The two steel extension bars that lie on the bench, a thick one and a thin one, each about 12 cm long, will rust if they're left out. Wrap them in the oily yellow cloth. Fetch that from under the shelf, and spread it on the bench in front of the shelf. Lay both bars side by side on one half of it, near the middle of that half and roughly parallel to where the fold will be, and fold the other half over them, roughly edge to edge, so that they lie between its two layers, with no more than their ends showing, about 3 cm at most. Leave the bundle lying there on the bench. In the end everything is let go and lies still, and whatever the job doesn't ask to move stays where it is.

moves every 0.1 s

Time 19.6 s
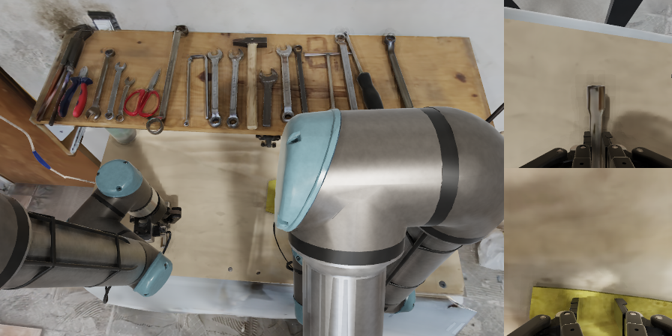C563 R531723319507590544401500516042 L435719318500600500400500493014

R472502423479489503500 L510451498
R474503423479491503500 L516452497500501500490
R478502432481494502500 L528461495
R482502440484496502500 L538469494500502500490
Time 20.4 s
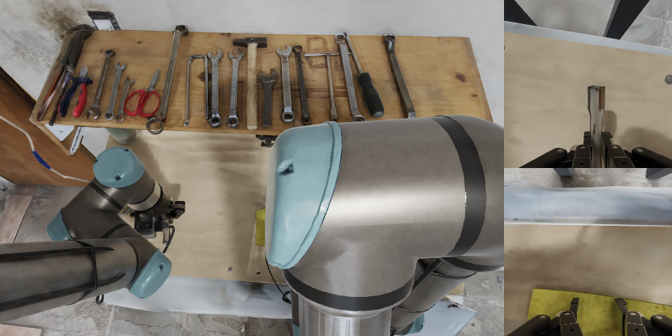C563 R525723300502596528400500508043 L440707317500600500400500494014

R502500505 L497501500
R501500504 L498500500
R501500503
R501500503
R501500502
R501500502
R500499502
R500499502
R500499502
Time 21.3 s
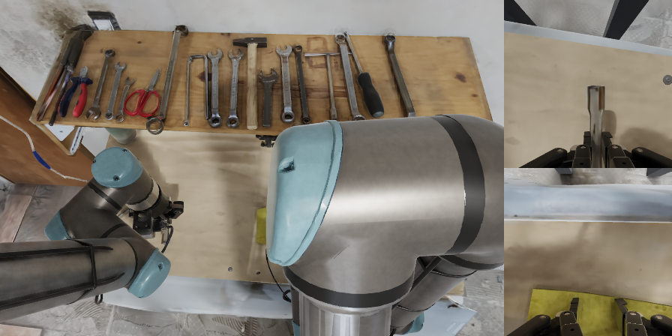C563 R525723301502596528400500508043 L439707317500600500400500494014

R500499502
R500499502
R500499502
R500499502
R500500502
R500500502
R500486502 L513501500500501500490
R500472502 L526501500
R507457504499500500500 L549501500500503500490
R514447506498500500500 L568502499500504500490
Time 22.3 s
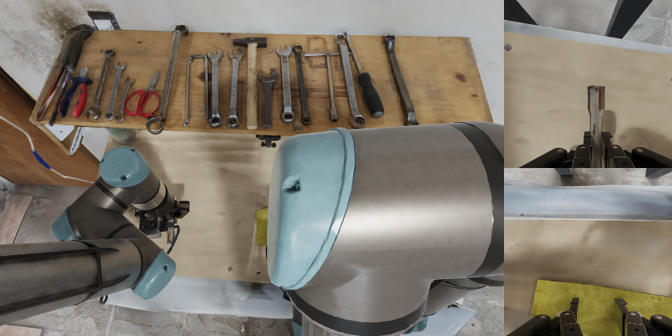C563 R526718301502596528400500508042 L445707317500600500400500495014

R533444512493500500500 L583502499500505500490
R549445517490500501500 L593502498500506500490
R565445522486500501500 L598502498500506500490
R577445527484500502500 L600502498500506500490
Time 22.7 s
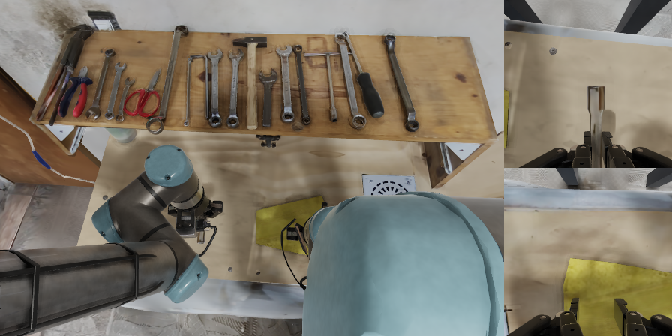C563 R536706305502598520400500508042 L466707317500600500400500499014

R578447527483500502500 L601502498500506500490
R576450526484500502500 L601502498500506500490
R564457522487500501500 L594502498499506500490
R553464518489500501500 L586503498499505500490
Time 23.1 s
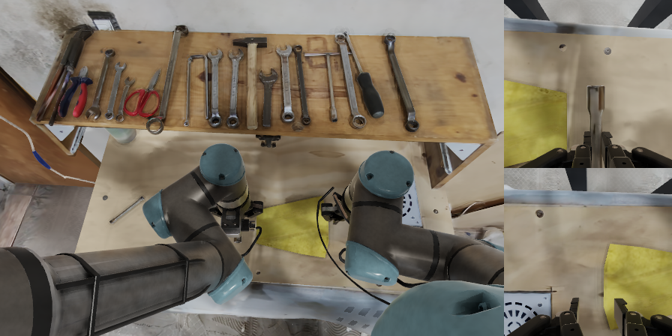C563 R553695310500600506400500508042 L489707317500600500400500504014

R536475513493500500500 L571503498499504501490
R523483509496500500500 L558503498500504501490
R513490506 L539502498
R507494504 L525502498
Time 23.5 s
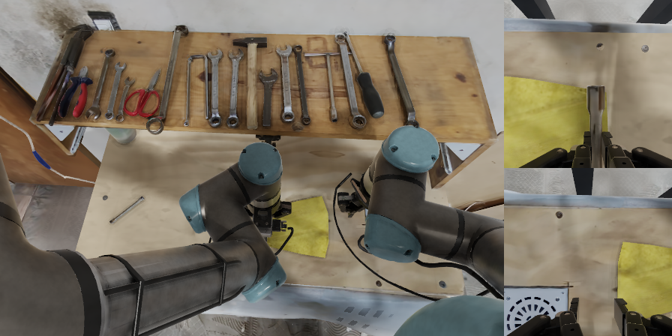C563 R560691312500600501400500508042 L504707317500600500400500508014

R504496503 L513502499
R503497503 L507502499
R502498503 L503502499
R501498502 L501502499
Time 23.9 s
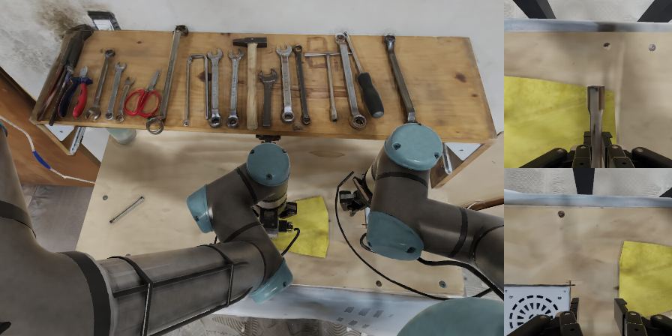C563 R561690313500600501400500508042 L507708316500600500400500508014

hold
hold
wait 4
L506509499
L511518498
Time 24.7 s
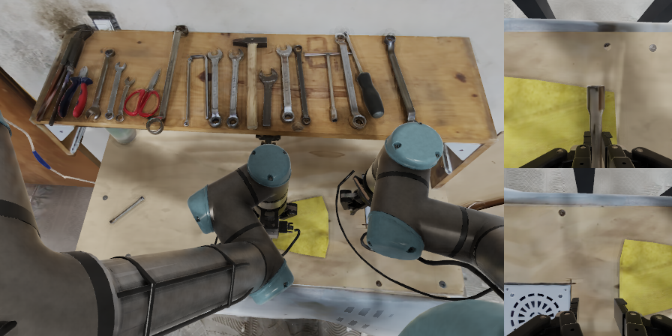C563 R561689313500600501400500508042 L507709316499600500400499508014

L516526497500499499490
L520531497
L517530497
L513527497
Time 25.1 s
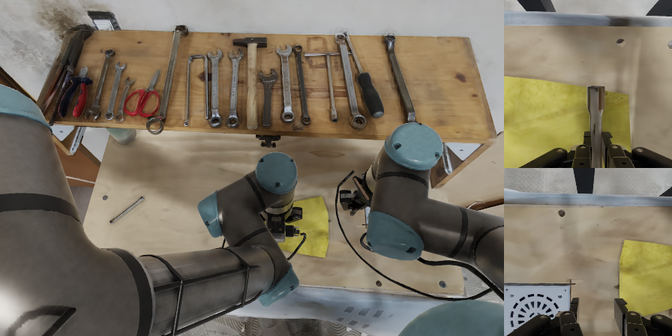C563 R561690313500600501400500508042 L511715315500600500400500508014

L509524498
L505521499
L503515499
L502510500
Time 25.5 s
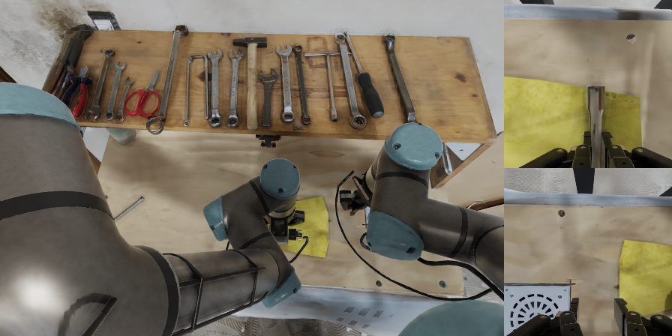C563 R561690313500600501400500508042 L512720315500600500400500508014

L501506500
L501503500
hold
hold
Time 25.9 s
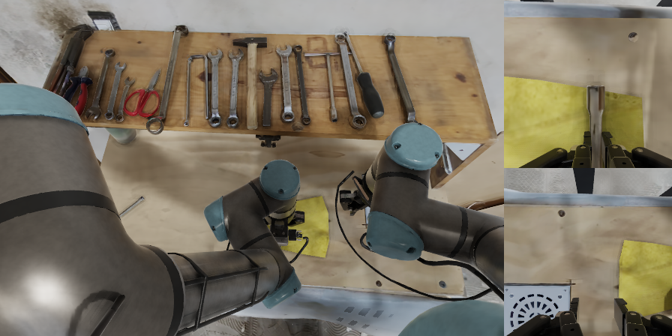C563 R561690313500600501400500508042 L512721315500600500400500508014

L501500499499500500514
L500500499499500500512
L500500499499500500512
L500500499500500500512
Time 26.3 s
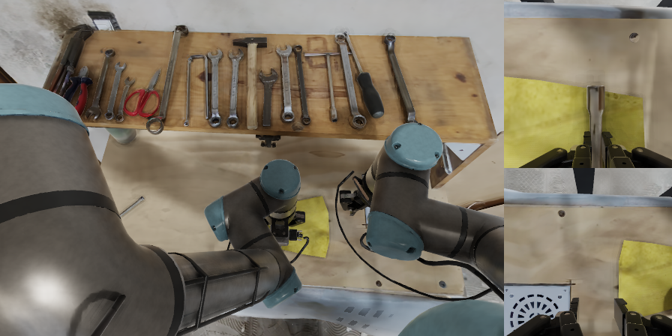C563 R561690313500600501400500508042 L513721315500600500400500508021

L499500500500500500512
hold
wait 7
L501486500
L501473500
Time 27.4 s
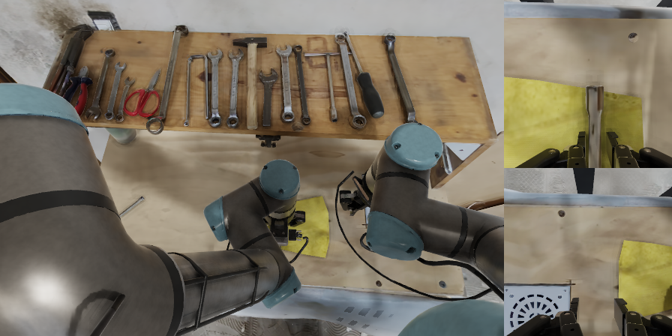C563 R561690313500600501400500508042 L512721315500600500400500508026

L498456500
L494443500500501500500
L480446501500504500511
L467453502500507500511
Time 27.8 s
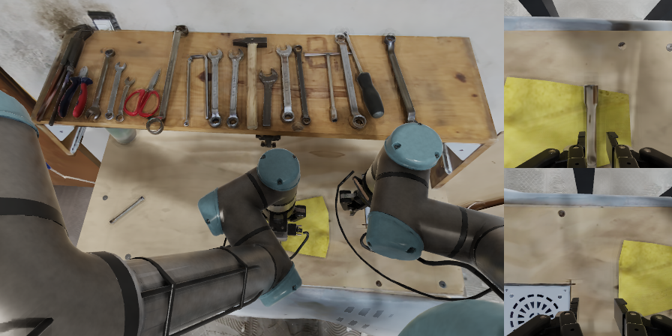C563 R561690313500600501400500508042 L511709315500600500400500509026

L445467503500511500511
L428480504500515500511
L414489505500518500506
L405495505500519500500
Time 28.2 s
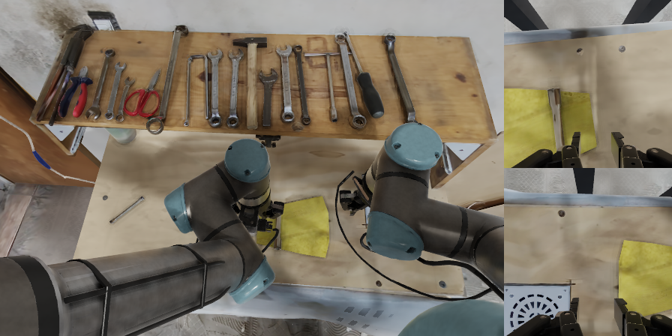C563 R561690313500600501400500508042 L495703317500600500402500520037

L400498505500520500500
L397499505500521500500
L396499505500521500500
L396499506500521500500
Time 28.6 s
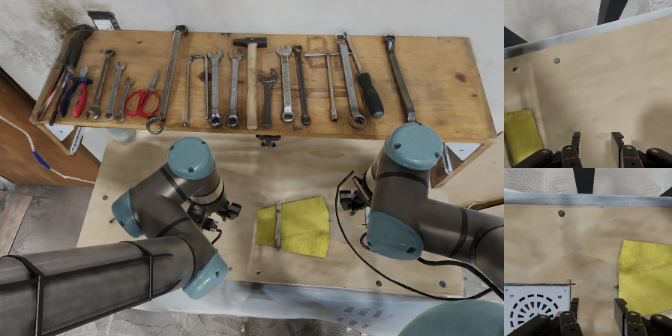C563 R561690313500600501400500508042 L471703318500600500407500536037

L396500507500521500500
L396500509500521500500
L397500512500521500500
L397500514500521500500
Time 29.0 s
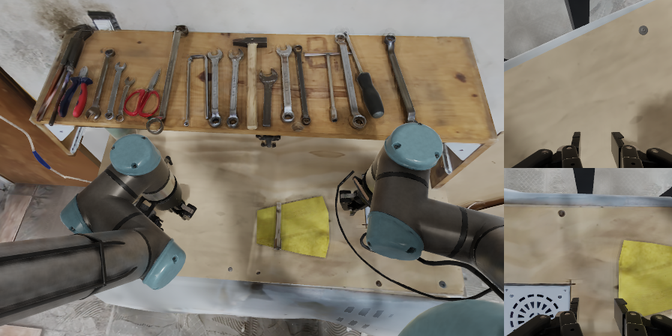C563 R561690313500600501400500508042 L446703321500600500415500552037

L398500517500521500500
L398500520500521500500
L405500520500520500500
L412500520500518500500
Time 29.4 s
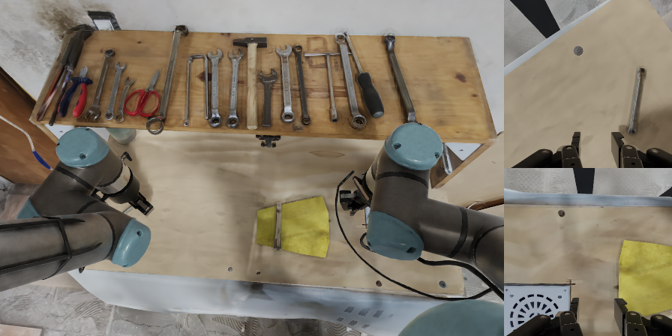C563 R561690313500600501400500508042 L422703326500600500425500566037

L428500517500515500500
L441501514499512500500
L460501509499508500500
L476501506499505500500
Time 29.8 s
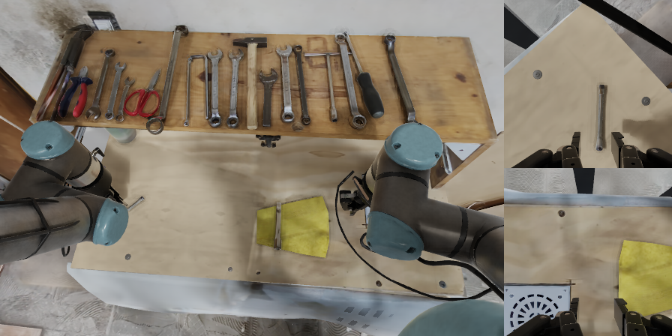C563 R561690313500600501400500508042 L407702329500600500432500574037

L487501503
L494501501
L498501500
hold
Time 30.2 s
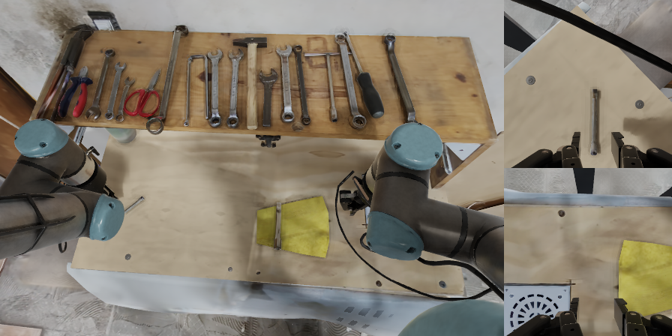C563 R561690313500600501400500508042 L404702330500600500434500575037

hold
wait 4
L500514501
L500528502501501500500
L501542503
